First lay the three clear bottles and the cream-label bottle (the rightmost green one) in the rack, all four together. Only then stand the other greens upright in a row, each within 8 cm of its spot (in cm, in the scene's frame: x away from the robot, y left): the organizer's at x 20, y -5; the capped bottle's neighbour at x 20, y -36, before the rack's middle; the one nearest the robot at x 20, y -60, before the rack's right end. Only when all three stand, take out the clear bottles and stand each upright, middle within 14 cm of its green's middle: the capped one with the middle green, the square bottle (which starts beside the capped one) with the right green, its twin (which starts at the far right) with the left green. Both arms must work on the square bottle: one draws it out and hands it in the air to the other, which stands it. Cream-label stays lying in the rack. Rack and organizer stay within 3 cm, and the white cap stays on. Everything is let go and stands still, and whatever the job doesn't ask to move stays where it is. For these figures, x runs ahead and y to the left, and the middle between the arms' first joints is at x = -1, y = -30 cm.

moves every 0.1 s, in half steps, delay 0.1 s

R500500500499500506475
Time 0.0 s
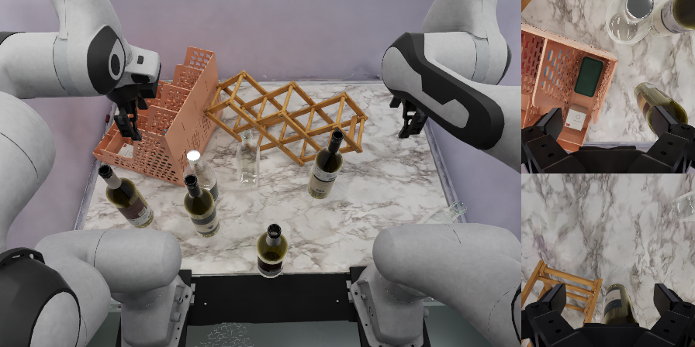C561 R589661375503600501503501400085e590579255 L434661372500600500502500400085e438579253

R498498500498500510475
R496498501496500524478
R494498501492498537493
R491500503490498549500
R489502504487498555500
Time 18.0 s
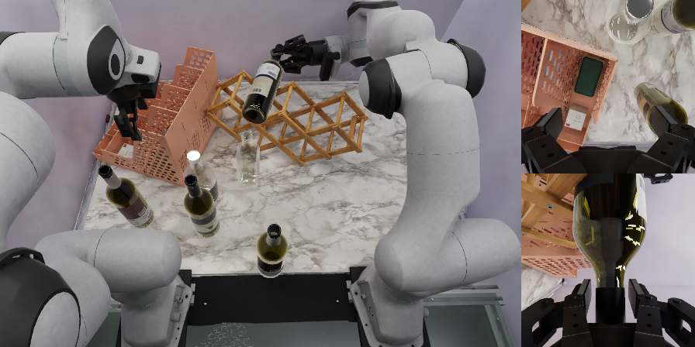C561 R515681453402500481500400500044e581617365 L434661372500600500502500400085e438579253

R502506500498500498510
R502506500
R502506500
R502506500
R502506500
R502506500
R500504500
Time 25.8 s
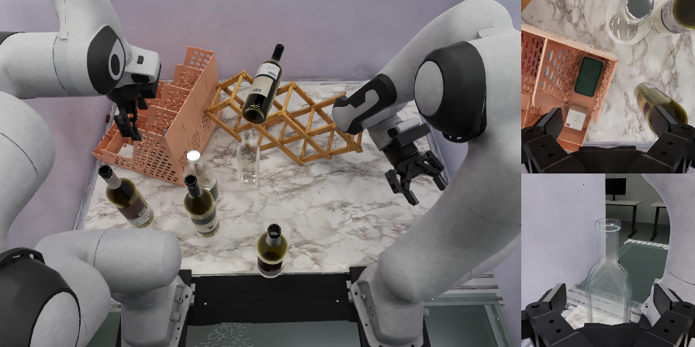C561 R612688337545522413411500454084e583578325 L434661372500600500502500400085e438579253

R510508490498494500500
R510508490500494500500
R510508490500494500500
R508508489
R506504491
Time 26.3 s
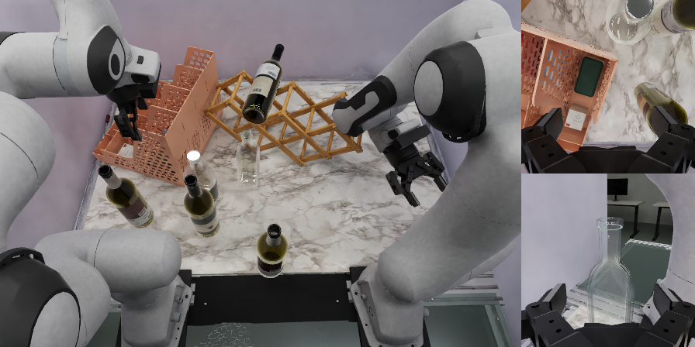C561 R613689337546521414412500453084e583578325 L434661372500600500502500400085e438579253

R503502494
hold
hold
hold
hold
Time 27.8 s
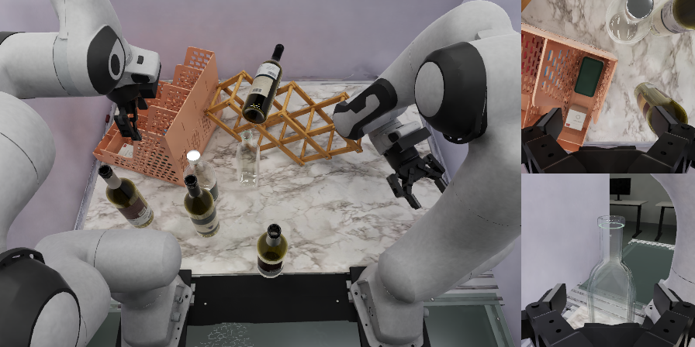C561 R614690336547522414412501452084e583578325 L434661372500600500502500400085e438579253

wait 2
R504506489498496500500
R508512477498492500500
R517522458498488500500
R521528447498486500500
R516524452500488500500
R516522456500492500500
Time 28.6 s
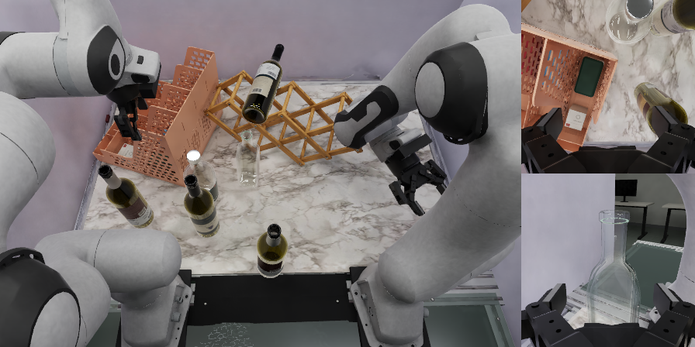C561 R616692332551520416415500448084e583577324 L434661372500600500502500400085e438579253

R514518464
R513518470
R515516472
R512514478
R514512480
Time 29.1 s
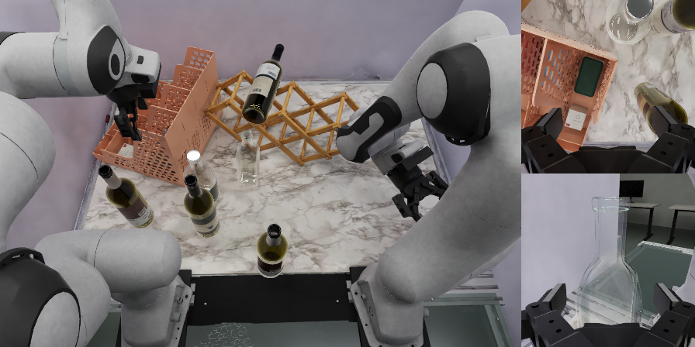C561 R619696326554520418416499445084e583577324 L434661372500600500502500400085e438579253

R514512480
R514512480
R514514478
R511512482
R508508487
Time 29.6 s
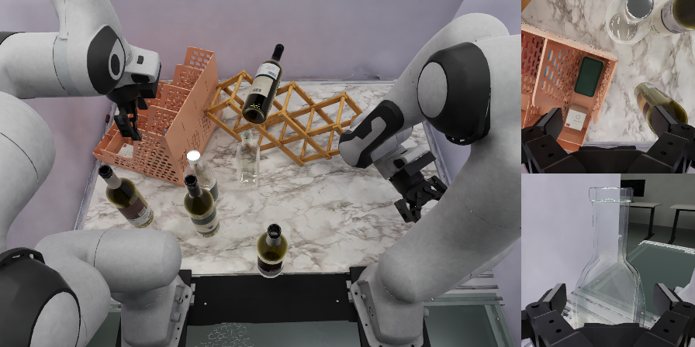C561 R620698323554520418417499445084e583577324 L434661372500600500502500400085e438579253

R508506491
R507504493
R507504493
R507504493
R505504493
R503502494
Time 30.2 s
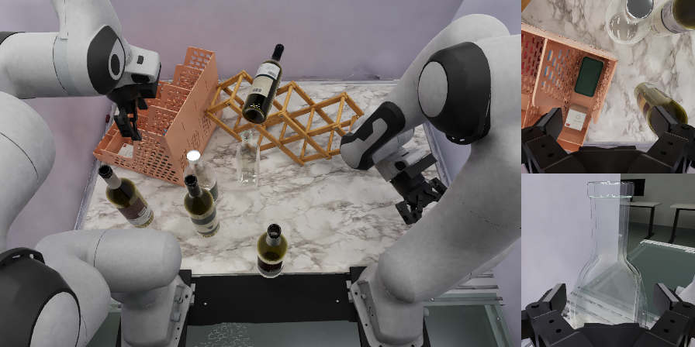C561 R621698322554520418416500445084e583577324 L434661372500600500502500400085e438579253

hold
hold
hold
hold
R498500502500500500460
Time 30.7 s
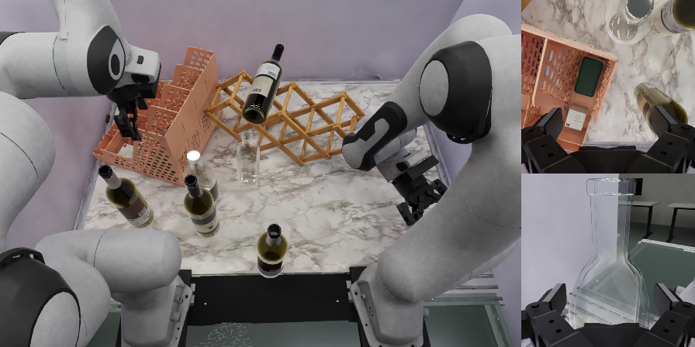C561 R621698322553521418416500446084e584577324 L434661372500600500502500400085e438579253

R498500502500500500460
R498500502500500500460
R498500502500500500460
R498500502500500500460
R498500502500500500460
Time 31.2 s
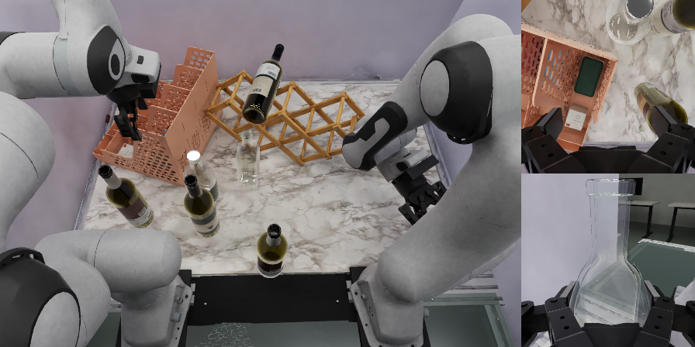C561 R621698322553521418416500446060e584577324 L434661372500600500502500400085e438579253

R498500502500500500460
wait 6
R500488500
R500476500
R500448500
R500420498
R503414496
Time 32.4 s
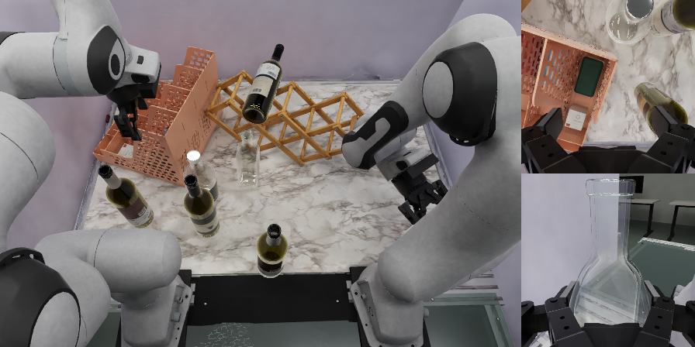C561 R621697323553522418416500446060e585576322 L434661372500600500502500400085e438579253

R503420496
R505444495
R508464491496496501490
R510476490492496501490
R510480490490496500490
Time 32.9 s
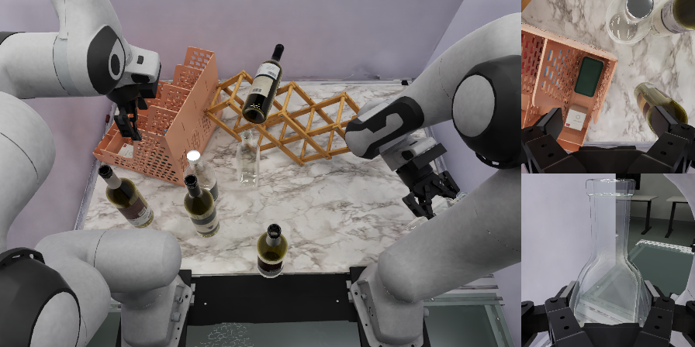C561 R620688323552525418415502447060e589573312 L434661372500600500502500400085e438579253

R510482491490496500490
R509482495490496500490
R507484497492498501490
R504488499
R502492500
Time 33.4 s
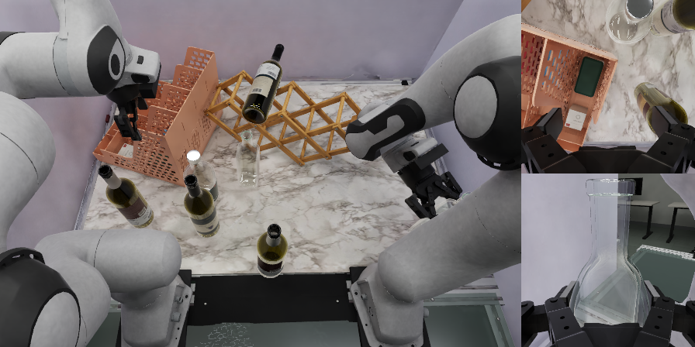C561 R621686322553522418416501446060e589573311 L434661372500600500502500400085e438579253

R500496502
hold
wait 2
R485496507
R471492513
R442490520507510509490
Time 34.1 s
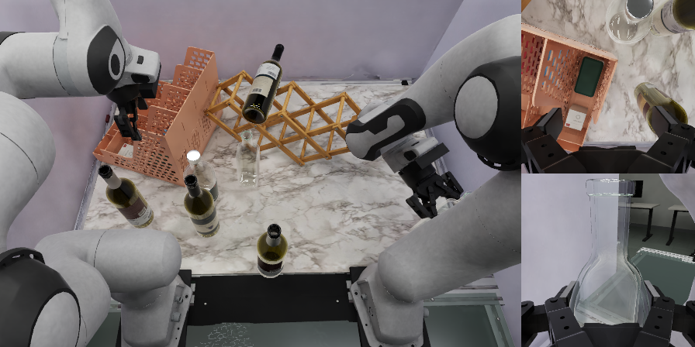C561 R621686322553521418416500446060e589572311 L434661372500600500502500400085e438579253

R414490528513520518490
R395492531518526523490
R389492534518528523490
R389494534518528523490
R387496531517528521490
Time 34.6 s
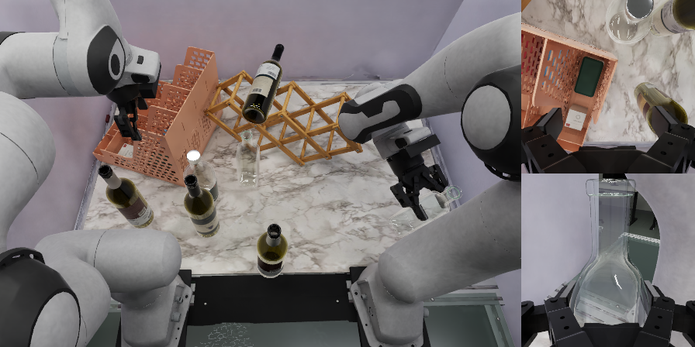C561 R606684327540534415410494456060e590572307 L434661372500600500502500400085e438579253

R387500531515526519490
R387502531515526517490
R412502526512520510490
R410506525513522508490
R404510526515524509490
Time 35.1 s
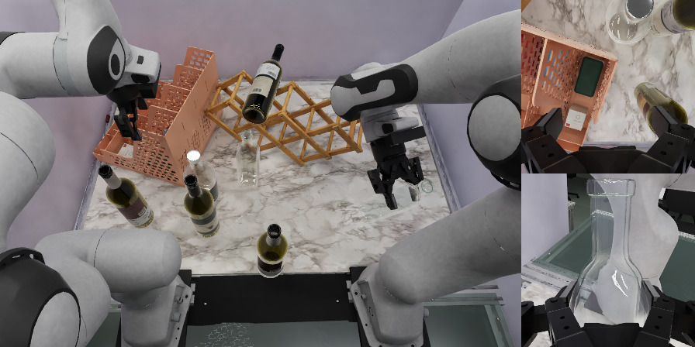C561 R592683331526544414407487465060e590571305 L434661372500600500502500400085e438579253

R391512530516528511490
R412512528515522507490
R408514529515524507490
R402516528517526507490
R389518532519530509490
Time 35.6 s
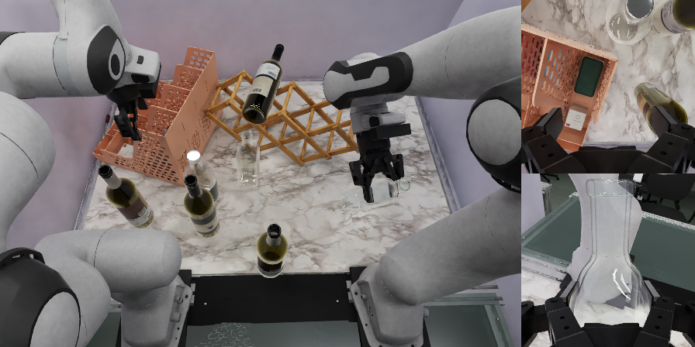C561 R578684335514550415405482474060e589571305 L434661372500600500502500400085e438579253

R410514527515524507490
R408514527517526507490
R402518528519528507490
R389520532521532508490
R408518525517528505490
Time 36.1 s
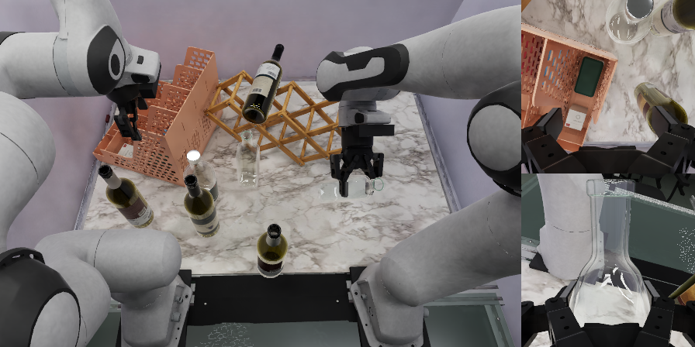C561 R563686339500558419404478483060e589571304 L434661372500600500502500400085e438579253

R407520523517528507490
R403524524519532507490
R394528525521536510490
R391532520525540510490
R390536516527544511490
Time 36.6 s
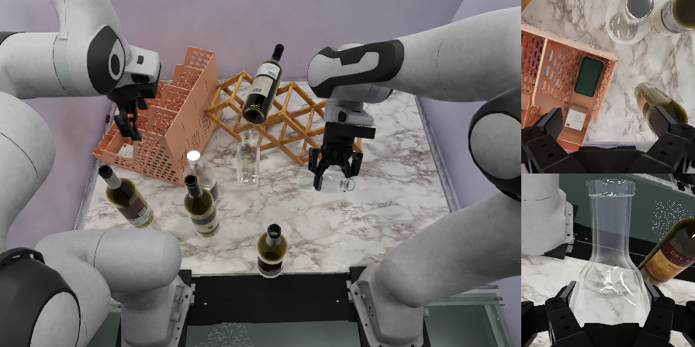C561 R546689344484567427404472495060e588571302 L434661372500600500502500400085e438579253

R409532511523540508490
R413534509527542509490
R415538510529546511490
R419546510534550512490
R428548504534552512490
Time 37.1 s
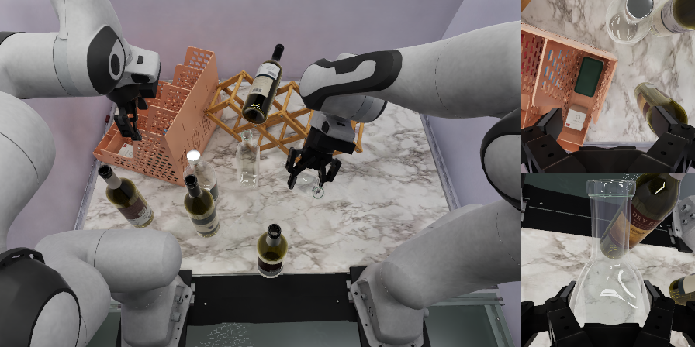C561 R532695346468575442407465506060e589570298 L434661372500600500502500400085e438579253

R445550501537552510490
R460548499537552510490
R478546498539548511490
R492542501539544509490
R504536503535540506490
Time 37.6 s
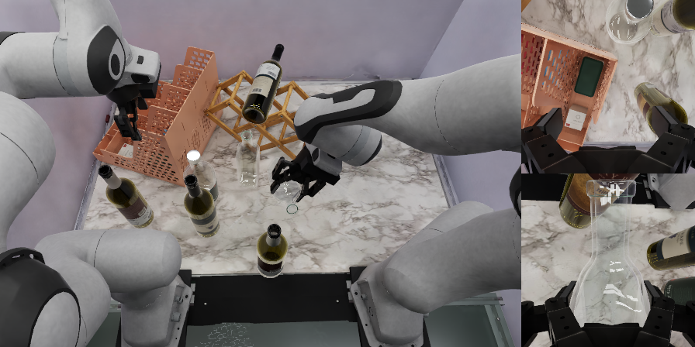C561 R521704345449581470414454521060e592570291 L434661372500600500502500400085e438579253

R511530504532536505490
R515526507528534503490
R518522511526530502490
R520520512524528500490
R522520512522526500490
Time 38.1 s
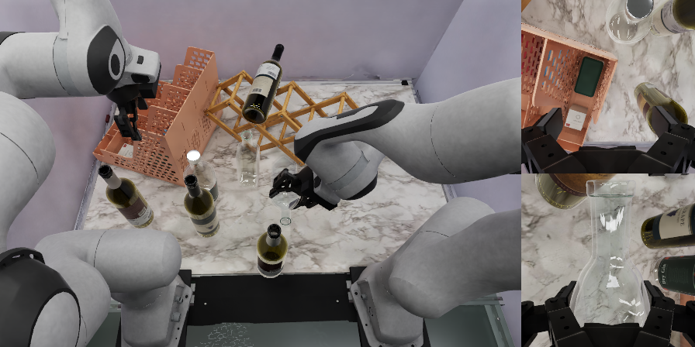C561 R520709345440580496422443526060e594570288 L434661372500600500502500400085e438579253

R524520512521526497490
R528522513521526497490
R531524511519526495490
R533526512519524493490
R534528514517526493490
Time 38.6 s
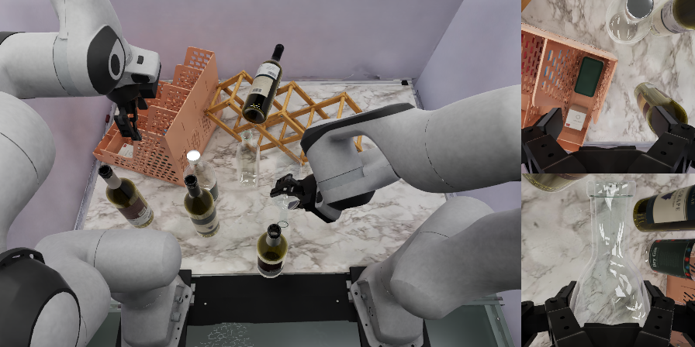C561 R520709345437576513427436525060e593570287 L434661372500600500502500400085e438579253

R535530520517526493490
R537530523515524493490
R535528522512522492490
R528526515503518492490
R523524510499514494490
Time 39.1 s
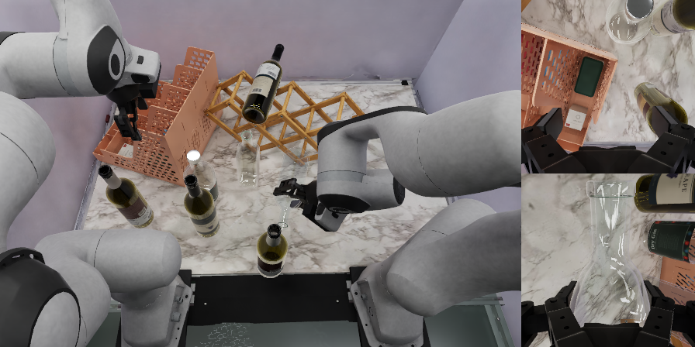C561 R523710348438573529430432522060e590570285 L434661372500600500502500400085e438579253

R518524503495512495490
R518524503495510495490
R518524501493510495490
R518524501493510495490
R516522501495510493490
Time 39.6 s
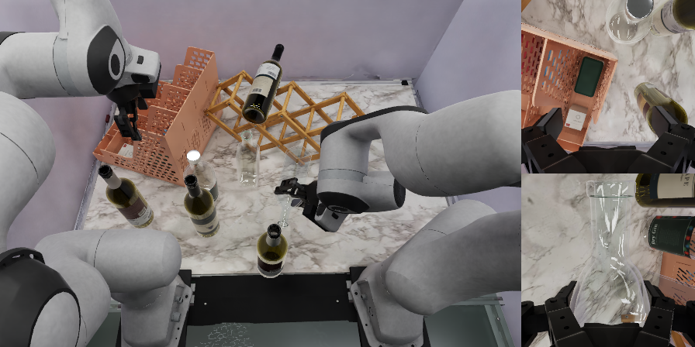C561 R523711348439573531430432523060e589570286 L434661372500600500502500400085e438579253

R512518500495506495490
R506510501497504495490
R499502504
R497496506
R497494506
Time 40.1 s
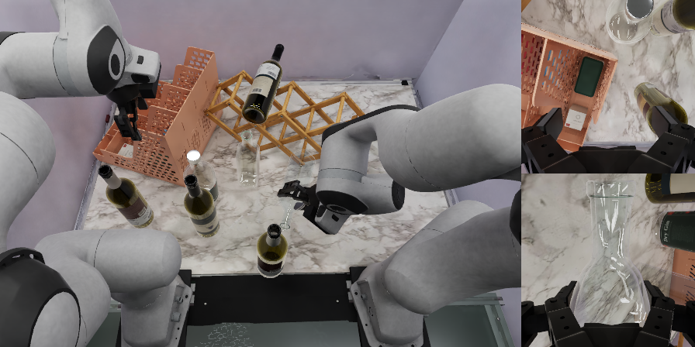C561 R525714348442575531430434527060e587570288 L434661372500600500502500400085e438579253

R500494502
R500496500
R501498496
R501498496
R501498496
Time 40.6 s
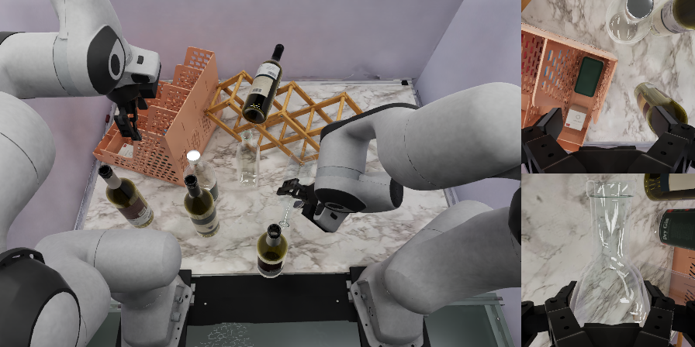C561 R525713349442575531429435527060e587570289 L434661372500600500502500400085e438579253

R501498496
R501498496
R501498496
R501498496
R501498496
R501498496
R501498496
R501498496
R502498511
R506498525502500500490
R513506553506500499490
R521512581509500497490
R527518604513500498490
R529526617513498496490
R530532621511498496490
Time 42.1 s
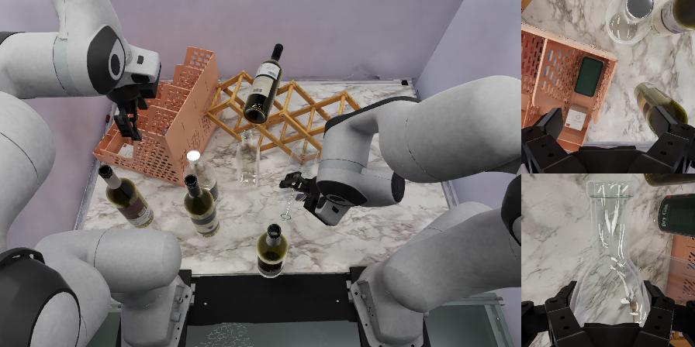C561 R527712356443574535430434526060e586570291 L434661372500600500502500400085e438579253

R532536621511496496490
R531534617509496495490
R528532606507496495490
R523528589505496497490
R517524576504494499490
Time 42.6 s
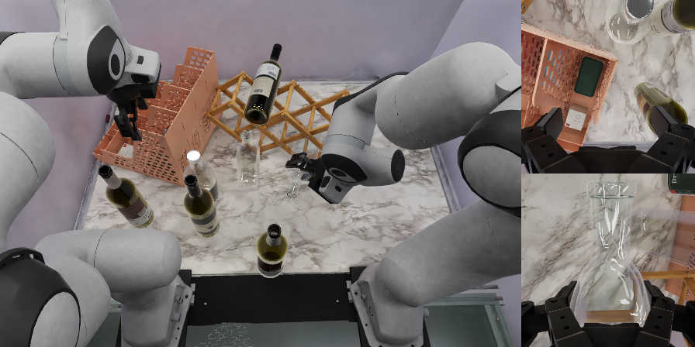C561 R532715373445573539429434524060e582571302 L434661372500600500502500400085e438579253

R515520565504494499490
R515518557502494498490
R516518551
R515518545
R514518539
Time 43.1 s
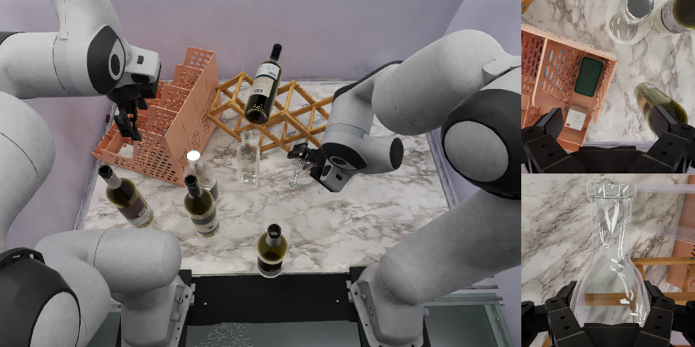C561 R534715381445573540428434522060e581572308 L434661372500600500502500400085e438579253

R511524530
R508530524
R509534520
R507534519
R508528522
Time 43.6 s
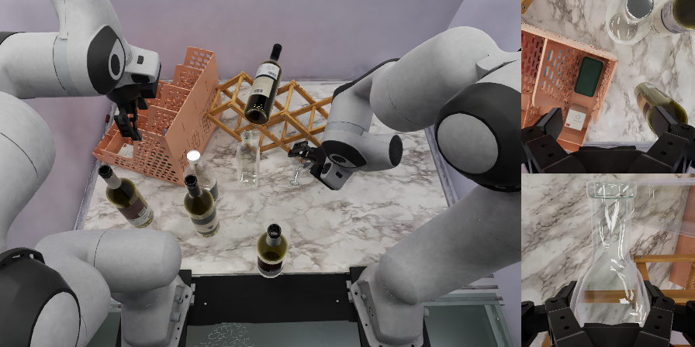C561 R534717383445574539428435522060e580573310 L434661372500600500502500400085e438579253

R508522524
R510518524
R510516524
R510516524
R511516520
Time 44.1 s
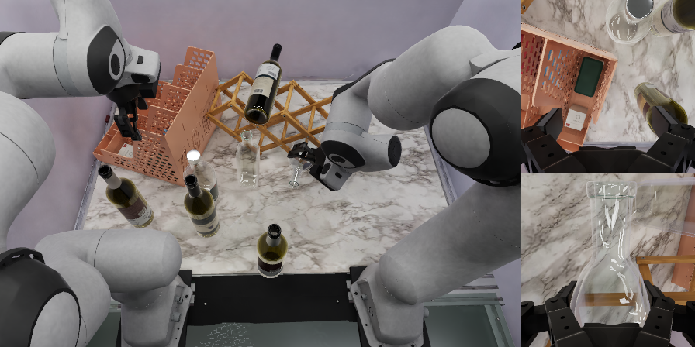C561 R534718383445574539428434523060e579574312 L434661372500600500502500400085e438579253

R508514514
R503510507
hold
R497498495
R497494493
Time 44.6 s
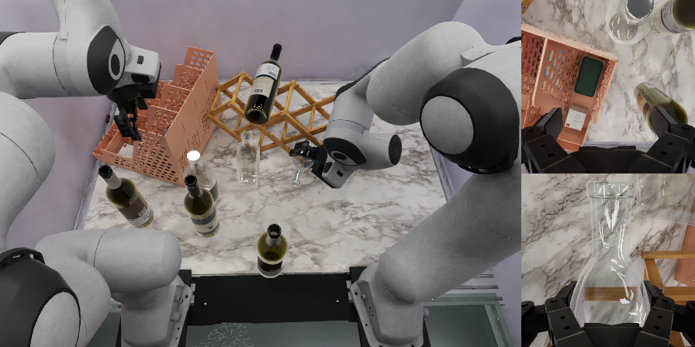C561 R536721386445573539428434521060e578575316 L434661372500600500502500400085e438579253

R497494493
R497494493
R497494493
R497494493
R497494493
R497494493
R499494494
R499494494
R499494494
R501494494
R501496496
R503496496
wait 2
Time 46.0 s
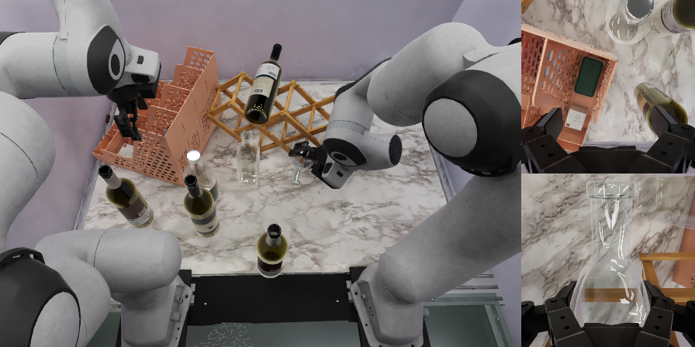C561 R535720385444573539428434520060e579574315 L434661372500600500502500400085e438579253

hold
hold
hold
R500502502500500500525
R500502502500500500525
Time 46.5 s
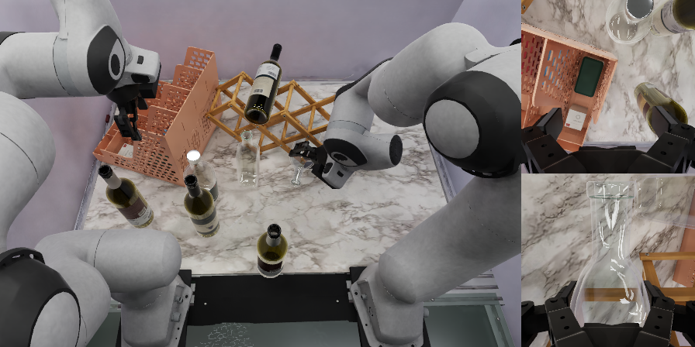C561 R536720385444573539428434521060e579574314 L434661372500600500502500400085e438579253

R500502502500500500525
R500502502500500500518
R500504500500500500505
R500508500
R500508498
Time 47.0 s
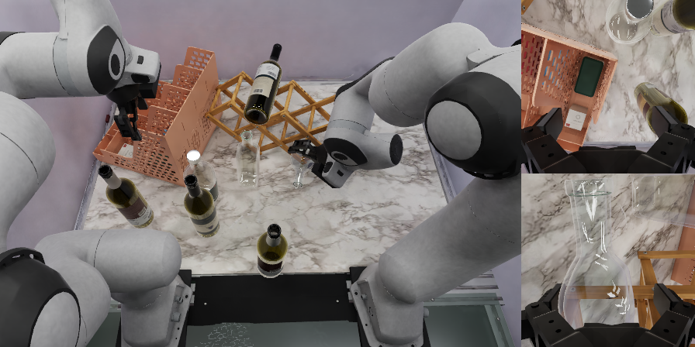C561 R535719386444573540428434521085e580574313 L434661372500600500502500400085e438579253

R500508498
R500508498
R500508498
R500508498
R500508498
R510498491
R518486487
R539456472
R557426461
R561410462504500501500
R557402463510498504500
R526412468519486505500
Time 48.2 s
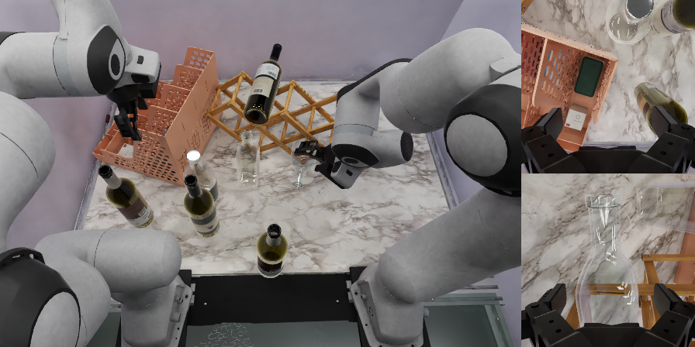C561 R541714381445575536426436521085e583572306 L434661372500600500502500400085e438579253

R499428469528476505500
R467438470534468506500
R442444470538462504500
R424446469540460505500
R418444472542460505500
